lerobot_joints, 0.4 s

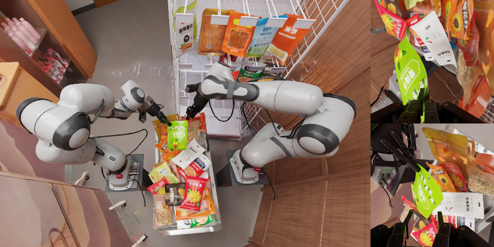R joints 46 -26 -4 -152 39 123 -17, 209 -48 384, -33 44 -84, 49 -68 -55, 39. L joints -30 -14 -2 -159 -62 123 -100, 213 81 295, -40 -62 -68, 78 17 -61, 4. Camera -244 9 1275, 42 -3 -91, -5 -100 1
{"right_j1.pos": 45.8, "right_j2.pos": -25.6, "right_j3.pos": -3.5, "right_j4.pos": -151.5, "right_j5.pos": 38.8, "right_j6.pos": 122.5, "right_j7.pos": -16.7, "right_grip.pos": 44, "left_j1.pos": -29.6, "left_j2.pos": -14.3, "left_j3.pos": -1.8, "left_j4.pos": -159.0, "left_j5.pos": -61.6, "left_j6.pos": 122.6, "left_j7.pos": -100.1, "left_grip.pos": 5}

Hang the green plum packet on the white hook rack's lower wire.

{"right_j1.pos": 45.8, "right_j2.pos": -25.6, "right_j3.pos": -3.5, "right_j4.pos": -151.5, "right_j5.pos": 38.8, "right_j6.pos": 122.5, "right_j7.pos": -16.7, "right_grip.pos": 45, "left_j1.pos": -29.2, "left_j2.pos": -14.8, "left_j3.pos": -1.7, "left_j4.pos": -158.5, "left_j5.pos": -59.6, "left_j6.pos": 123.7, "left_j7.pos": -102.6, "left_grip.pos": 0}
